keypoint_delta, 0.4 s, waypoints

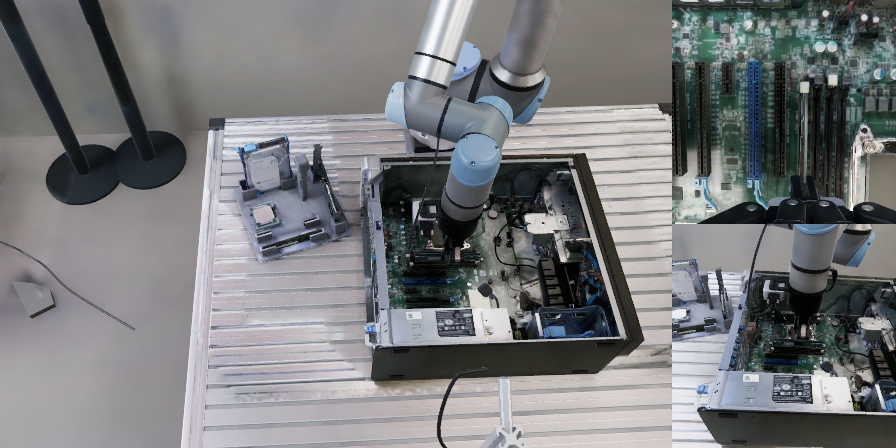R 230 1081 641, 0 100 0, -2 0 100, 2. Camera 1158, 0 83 55, 100 0 0

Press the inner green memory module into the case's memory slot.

R501509502499500505499500496
